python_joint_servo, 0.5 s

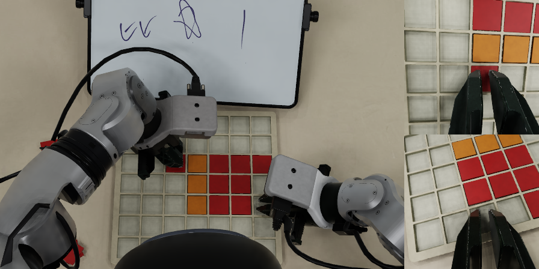R joints -25 -66 37 -13 34 24 39, 253 -101 14, 22 68 -70, 95 -30 1, 8. L joints -75 18 -57 44 -4 32 -73, 320 11 19, -12 -38 -91, -99 2 13, 8. Camera -4 7 864, 39 -3 -92, -4 -100 2
right.servo_j([-0.437, -1.145, 0.647, -0.225, 0.586, 0.418, 0.680])
right.gripper.move(0.008)
left.servo_j([-1.307, 0.310, -1.003, 0.768, -0.077, 0.564, -1.282])
left.gripper.move(0.008)

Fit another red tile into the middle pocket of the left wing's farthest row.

right.servo_j([-0.446, -1.144, 0.657, -0.227, 0.588, 0.442, 0.686])
left.servo_j([-1.216, 0.545, -0.943, 0.450, -0.102, 0.647, -1.261])
left.gripper.move(0.023)
